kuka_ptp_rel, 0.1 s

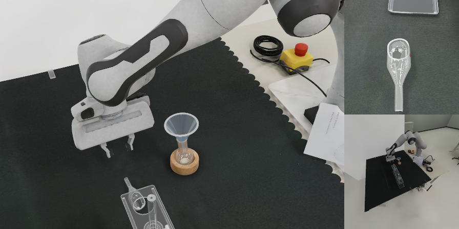R joints 13 45 -31 -99 54 118 -95, 624 -89 102, -2 42 -91, 100 5 0, 36. Camera 797 676 958, -28 -67 -69, -92 38 0

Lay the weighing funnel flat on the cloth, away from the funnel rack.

PTP_REL {A1 0.05, A2 0.07, A3 0.03, A4 -0.08, A5 0.03, A6 0.10, A7 -0.04}
